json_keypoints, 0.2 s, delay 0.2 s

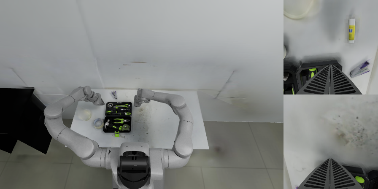R 593 33 57, 24 21 -95, -97 -2 -25, 0. L 583 333 90, 24 -21 -95, 97 3 24, 0. Camera -181 -31 1353, 57 0 -82, 1 -100 1
{"right": {"points": [564.1, 7.4, 170.7, 603.1, 32.8, 59.7, 583.8, 32.4, 54.6]}, "left": {"points": [553.3, 357.8, 203.2, 592.3, 333.1, 92.0, 572.9, 332.5, 87.1]}}

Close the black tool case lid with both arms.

{"right": {"points": [563.5, 13.5, 150.1, 602.5, 39.1, 39.1, 583.2, 38.6, 34.0]}, "left": {"points": [554.9, 367.7, 151.7, 594.6, 343.6, 40.6, 575.2, 343.1, 35.6]}}
